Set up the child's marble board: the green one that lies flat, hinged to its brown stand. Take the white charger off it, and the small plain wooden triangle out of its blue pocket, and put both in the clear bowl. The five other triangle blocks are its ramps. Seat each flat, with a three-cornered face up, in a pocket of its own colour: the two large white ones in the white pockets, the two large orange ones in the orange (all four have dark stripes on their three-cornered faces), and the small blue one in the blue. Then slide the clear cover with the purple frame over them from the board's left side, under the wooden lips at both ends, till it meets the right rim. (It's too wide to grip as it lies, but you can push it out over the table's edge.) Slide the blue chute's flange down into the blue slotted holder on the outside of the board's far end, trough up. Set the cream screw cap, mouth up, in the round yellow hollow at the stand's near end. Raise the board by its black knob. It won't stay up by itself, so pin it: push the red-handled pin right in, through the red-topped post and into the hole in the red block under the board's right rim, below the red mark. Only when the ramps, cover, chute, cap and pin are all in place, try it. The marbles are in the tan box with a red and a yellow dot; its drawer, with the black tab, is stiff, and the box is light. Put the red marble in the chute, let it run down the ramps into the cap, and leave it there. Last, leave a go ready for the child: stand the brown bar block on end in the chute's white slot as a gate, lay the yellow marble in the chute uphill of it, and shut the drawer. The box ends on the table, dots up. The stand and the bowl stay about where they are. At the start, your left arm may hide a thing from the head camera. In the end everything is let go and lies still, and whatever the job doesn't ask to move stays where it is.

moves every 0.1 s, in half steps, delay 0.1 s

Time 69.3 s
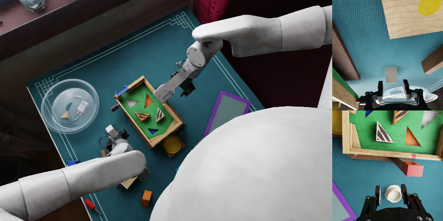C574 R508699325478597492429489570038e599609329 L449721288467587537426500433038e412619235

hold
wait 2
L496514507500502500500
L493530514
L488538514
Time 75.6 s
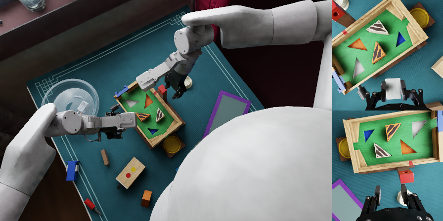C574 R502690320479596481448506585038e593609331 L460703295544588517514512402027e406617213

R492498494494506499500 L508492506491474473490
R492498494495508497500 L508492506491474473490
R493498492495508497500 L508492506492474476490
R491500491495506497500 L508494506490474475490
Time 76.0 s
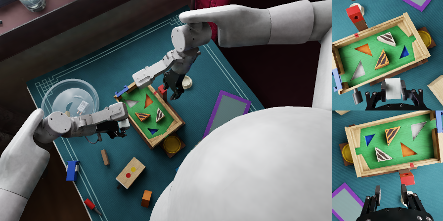C574 R500689319479595478452510587038e592610331 L463701296558579521534501406027e407620210

R492500494494506499500 L510492507490474475490
R490500493494506499500e489492504 L508494506489474477490
R493500492495508497500e489490504 L509492504490474475490
R493496496496508498500 L507492504487474476490e505520480
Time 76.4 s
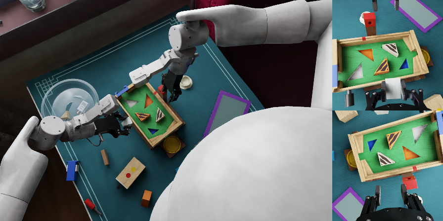C574 R498689317479594474457515589038e590611331 L466699297567569528550486414027e407622207

R491496496495506497500 L507494504486474478490
R492498494495506497500 L510494507487474476490
R491500491494508499500 L509494504487474476490
R493500492494508499500 L509494504486474478490
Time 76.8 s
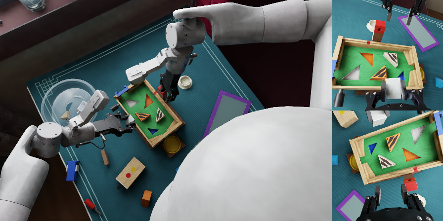C574 R496688316479594472463519591038e588610332 L468697298573558536562466429027e408626203

R493502492495506497500e489490504 L512494503486474480490
R492502494495506497500e487486505 L513494504485476477490
R492498498496506498500 L512494503485476477490
R491498496496508498500 L509496504484474479490
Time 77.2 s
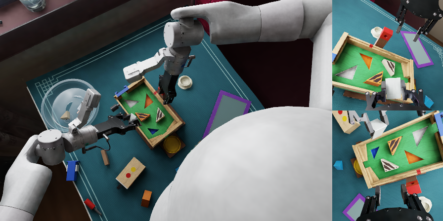C574 R495688315479593469467523592038e587610332 L470696299574551543567450444027e409627200

R492500494494508499500 L510494503484474479490
R493502492494506499500e490490502 L513494502484476479490
R492502494495506497500e489484504 L513494502483476480490
R492498498496506498500 L512494503483476480490
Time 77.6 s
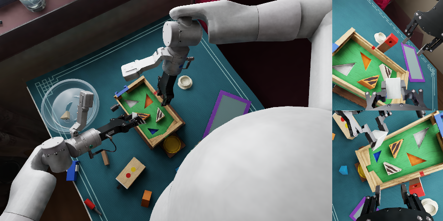C574 R493688313478591466472527592038e586610332 L472695300573546552566434465027e410628197

R493498496496508498500 L512494503484476479490
R492500494495508497500 L512496503484474479490
R491502491493506496500e488484503 L513498504484474479490
R493502492494506499500e487478505 L514498503484476479490
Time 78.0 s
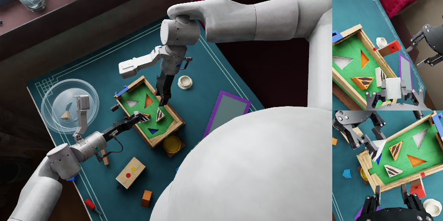C574 R492687312478590464478531592038e584610333 L474694302568542560560421487027e411629194

R493500501498506499500 L513498502484476479490
R492500498496508498500 L512498503484476479490e511516481
R492500494495508497500 L512500503484476479490e511516483
R493502492495506497500e488480503 L513500504485474477490
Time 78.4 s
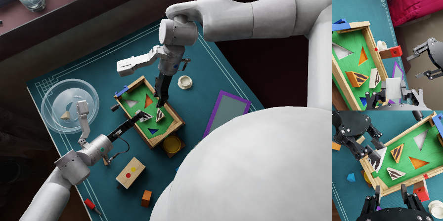C574 R490687311476590462483534592038e583608333 L476694302563540567547412508027e412631191

R493502492494506499500e485472504 L515502505484474479490
R491498500496506498500 L516504503484476479490
R491500500496508498500 L516504503484476479490
R491502496496508498500 L513506504484476479490
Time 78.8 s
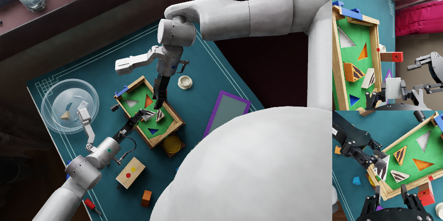C574 R488687310475588459488539591038e581605334 L478695303555539574530408527027e414634189

R493502492495506497500e486478502 L513506504486476480490
R496502494e484466501 L510504503493486488490
R496500505501504498500 L513502502491486487490
R494498499496506498500 L510504507487478480490e520528487
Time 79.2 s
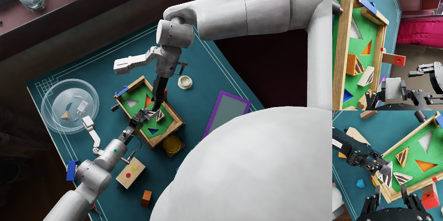C574 R487687308475587458493542590038e579602334 L480697304548540578514409539027e416637188

R496500498 L512502503491486487490e520528486
Re491482500 L506500501498496495490
Re493482501 L501496503
hold
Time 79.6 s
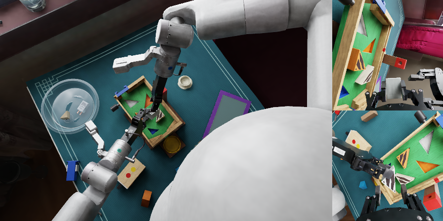C574 R486687308474586456495544590038e578601334 L482697304545541579504410544027e418640186

hold
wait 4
R498512490
R496522480502498501500
R500522478
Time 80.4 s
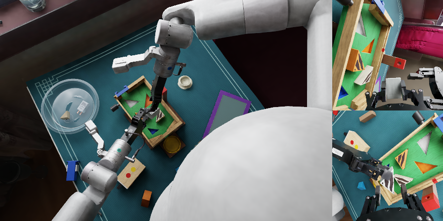C574 R485688308474587458495542590038e577600334 L481697305545540580504410544027e418640186

R500520482
R497518488e487490500
R497518488e484488501
R497514496
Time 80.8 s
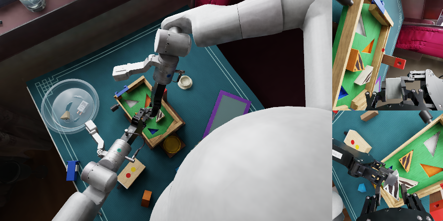C574 R485692304474586457494543590038e575601334 L481697305545540580504410544027e418640186

R496512494
R497514492
R498516490
R501512494
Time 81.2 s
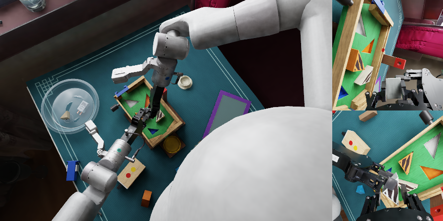C574 R484694304474587458494542590038e573601334 L481697305545540580504410544027e418640186

R502506496500500500481e496492500
R501502498500500500481e496490500
R500498500500500500488
R500500500500500500492
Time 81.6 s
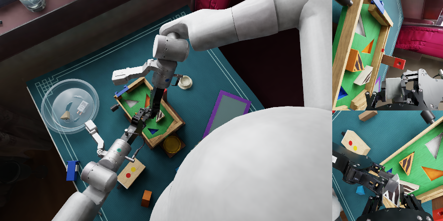C574 R484695303474587457494543590029e572601334 L481697305545540580504410543027e418640186

R502500501500500500492
R502500501500500500491
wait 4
L499500497498500499514
L498500499498500499514
L498500499500500500511
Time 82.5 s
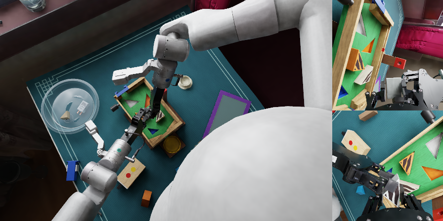C574 R484695303474587457494543590029e572601334 L481697305545541579503410544033e418640186

hold
hold
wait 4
L490490484
L479480465
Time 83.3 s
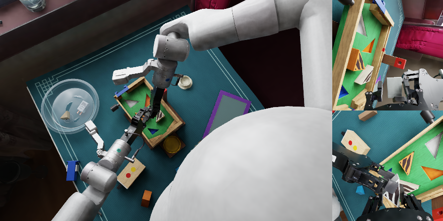C574 R484695303474587457494543590029e572600334 L481697304545541579503410544040e418639185

L483480454505508507494
L492484449511516514494
R477514515512506497490 L502494459512520517500e499476475
R456528532527512495490 L512502470512522517500e503492484
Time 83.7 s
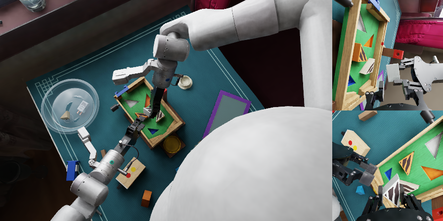C574 R483696304474588460495541591029e571601334 L478693295549539578513408538035e416631180

R463522517519506498490 L510502485508514511500
R480512504507502499490 L506506483511516514500
R486510506505504498490 L511506477515522519500
R487510505505504498490e479492497 L513512473515524519500
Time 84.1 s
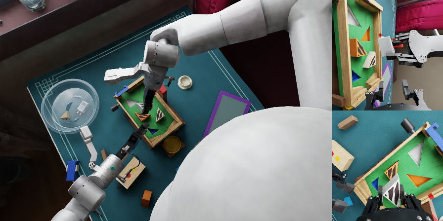C574 R477699309474592472501529596029e565601334 L481694290556539574529408526035e416629178

R487510505507502499490e479492497 L514512476517526520500
R486508511509502500490 L513514478516526521500
R485506508507502499490 L514514476516524521500
R487508509507502499490 L514514476517524520500
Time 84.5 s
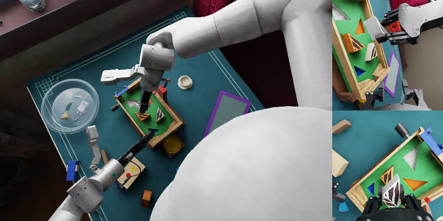C574 R475701310474594478503524597029e562601333 L485697284563539567547412507035e416629178

R488510507505504498490 L512516475515524519500
R488510507505504498490 L513516478514526520500
R487510505507502499490 L515516478516526521500
R487510505507502499490 L515514478517524520500
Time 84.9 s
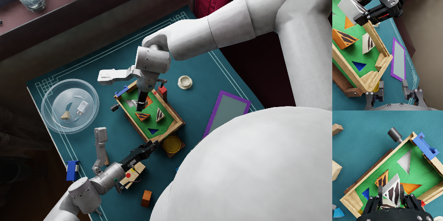C574 R472703313475595483505519598029e559601333 L488700278569542559559420487035e415629179

R487510505505504498490 L514516476517524520500
R486510506504504500490 L514516476517526520500
R486510506506502501490 L515516478517526520500
R486510506507502499490 L514516480517524520500
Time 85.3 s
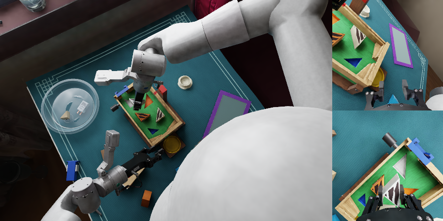C574 R469704315475596489508514599029e555602332 L491704272573546550566433465035e415629179

R487510505505504498490 L515516478517524520500
R488510505505504498490 L518516477517526520500
R488510505507502499490 L519514478517526520500
R489512504507502499490 L518514477517526520500
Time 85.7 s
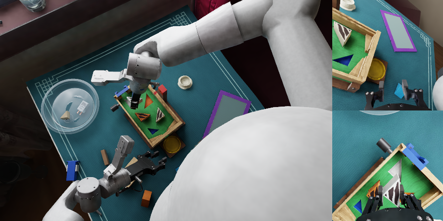C574 R467706317476597495510508599029e552603331 L494709267574552542566450445035e415630180

R490516502 L519514476517526520500
R492518503503502499490 L519516478517526520500
R494518504504502500490 L519516478518526518500
R495518502503502499490 L519518478518526518500
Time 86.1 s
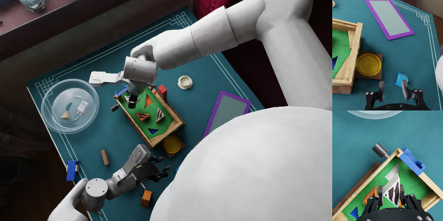C574 R465708318476597499512504599029e549604330 L497713261573559534560468427035e415631181

R495520502504502497490 L519520476517526520500
R495518502 L517520479515524519500
R494516499503502499490 L515518483513520515500
R495512502 L512514488511516510500e507514499
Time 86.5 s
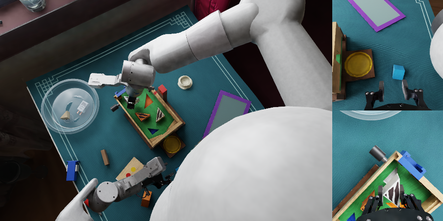C574 R463711319477597502513501599029e547606329 L500718256570566528548485414035e415632182

R499508497 L509506495506508505500e506510496
R500508500 L509506495505506504500
R498508499 L507508495506508505500
R498508499502502501490 L509508491506508505500
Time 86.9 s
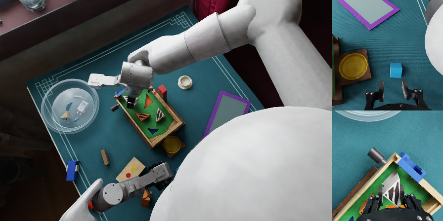C574 R463712319477597503513501599029e546607329 L501721254568568526542493410035e416634182

R498508499 L508508493506508505500
R500510496 L511508492505508504500
R499510497 L509508491504508506500
R500506500 L506504496503504504500
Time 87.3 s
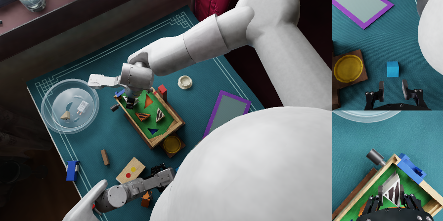C574 R462713319477597504514500599029e546608329 L502723252566571525537498407035e416635183

L506498501
Re503512499 L504498502
Re503512499
R501504498
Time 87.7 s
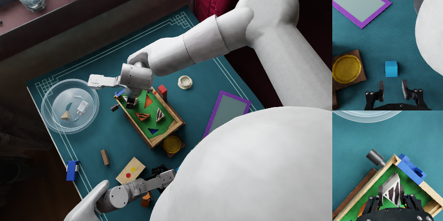C574 R462714319477597504514499599029e546608329 L503723252566571525536499407035e416635183

hold
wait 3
R500500500502500501490
R499502497
R500506496
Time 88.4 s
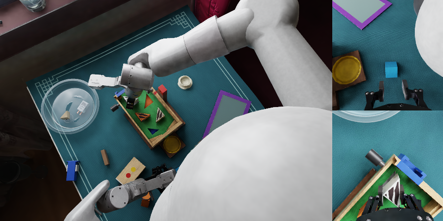C574 R462714320477597504514499599029e546609329 L503723252566571525536499407035e416635183

R500510496
R500510496
R500512496
R499514497
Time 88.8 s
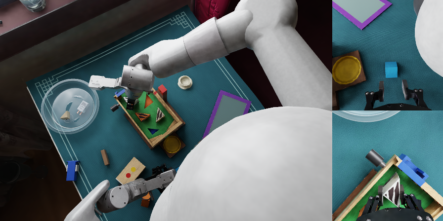C574 R462715319476597504514499599029e546610328 L503723252566571525536499407035e416635183

R501516498
R503514499
R503506499
Re504510500
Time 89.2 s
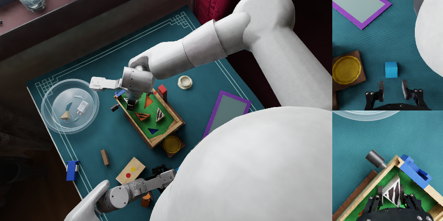C574 R462717319476597504514499599029e545612328 L503723252566571525536499407035e416635183

Re504510500
hold
hold
hold
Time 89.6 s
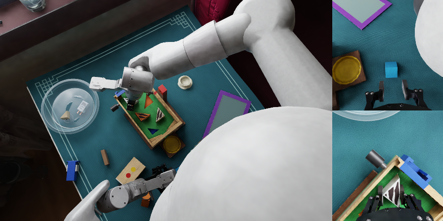C574 R462717319476597504514499599029e546613328 L503723252566571525536499407035e417636183

R501502498500498500514 L511510505
R501502498500498500511 L522522511503502499500
R503500499500500500507 L526532511
R500500500 L529534510
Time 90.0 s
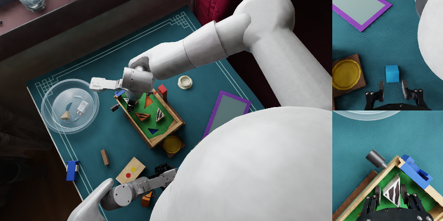C574 R462718319476597504514499599038e546612328 L506726254566570525535500406035e418638185

R500478500 L522524506
R498456499 L513516502
R495444502 L502510501
R496446505 L498506499
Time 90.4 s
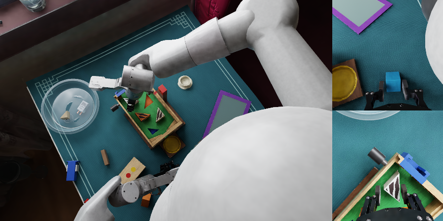C574 R463712319477597504514499599039e547610329 L510730255567570525535500406035e420643187

R496468503 L496504498499500502483
R496486505e505502503 L498502499499500502483
R498496499e504506502 L498502499498500499490
L498500499498500499495
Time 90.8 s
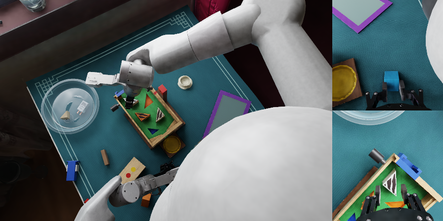C574 R462708319476597505514499599039e548608330 L510730255567570525535500406021e420643187

hold
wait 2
L497482501
L498468504
L498470504
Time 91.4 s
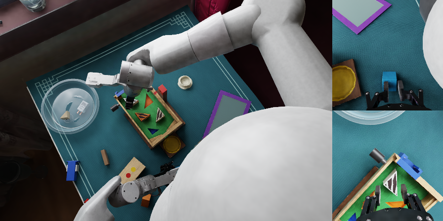C574 R462708319476597504514499599039e549608330 L510728254567570524535499406018e420642187

L496476503
L496480503
L498482504
L499484502
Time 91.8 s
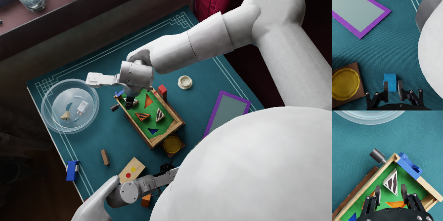C574 R462708319476597504514499599039e549608330 L510723255567570524535499406018e418640186

L497484501
L496486503
L496486503
L496490503
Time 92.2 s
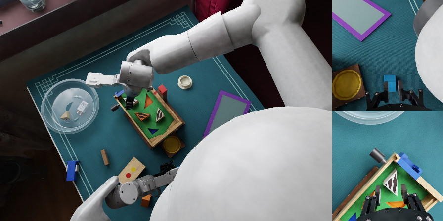C574 R462708319476597504514499599039e549608330 L510720255567570524535499406018e418639186

L496496503
hold
hold
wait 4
L501504503500502500521
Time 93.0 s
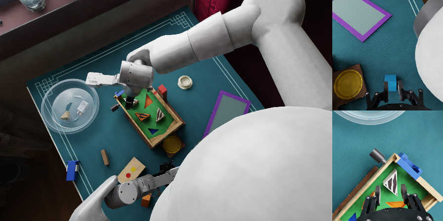C574 R462708319476597504514499599039e549608330 L510719255567570525535499406018e418639186

L503510504500504500521
L502514505502504501513
L503514504502506501500
L503514504
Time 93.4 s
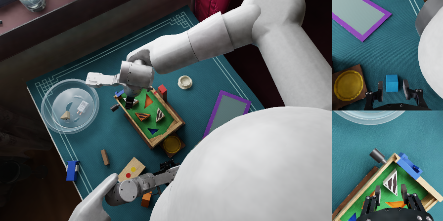C574 R462708319476597504514499599039e549608330 L510721256567571523533500406038e418640187

L502514505500504500500
L502516501
L500516500
L501514498
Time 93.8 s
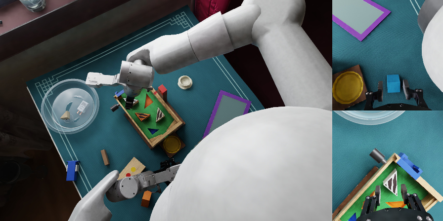C574 R462708319476597504514499599039e549608330 L510723257567571522531500405038e418642189

L504514497
L504516497
L503516495
L503516495
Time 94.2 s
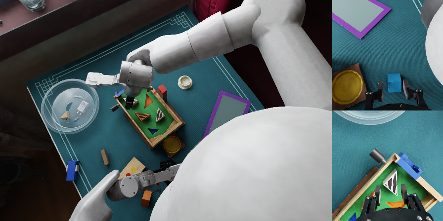C574 R462708319476597504514499599039e549608330 L510726257567571522531500405038e419643189

L504516495
L504514495
L503516495
L503518495
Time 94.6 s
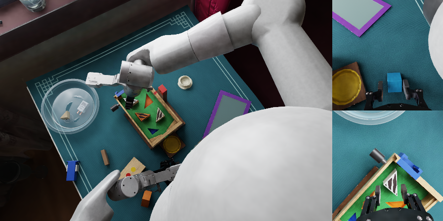C574 R462708319476597504514499599039e549608330 L510729257567571522531500405038e420644190

L504516495
L504508495
L503504495
L502502496
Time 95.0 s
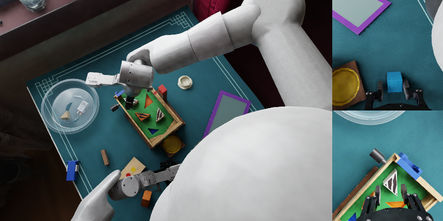C574 R462708319476597504514499599039e549608330 L510731257567571522531500405038e420645190

L502502496
L502502496
L502502496
L502502496
L502502496
L502502496
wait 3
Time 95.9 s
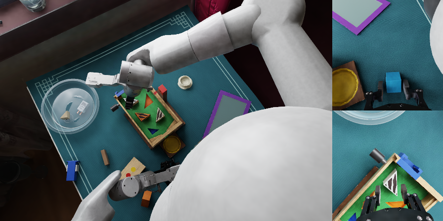C574 R462708319476597504514499599039e549608330 L510731256568571522530500405038e420645190

hold
L500502500
L502502501
L502502501500500500480
L500502500500500500480
L498502499500500500487
L498500499500500500492
